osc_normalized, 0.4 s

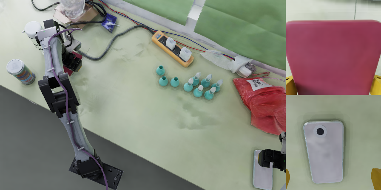R 275 -407 95, 9 -3 -100, 16 -99 5, 92. L 378 533 43, 3 2 -100, -10 -99 -3, 78. Camera 36 39 1049, 31 12 -94, 36 -93 0

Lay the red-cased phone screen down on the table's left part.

[-0.025, 0.036, -0.045, 0.037, 0.015, 0.004, -1.00, -0.014, -0.027, -0.112, -0.028, -0.004, -0.005, 0.20]
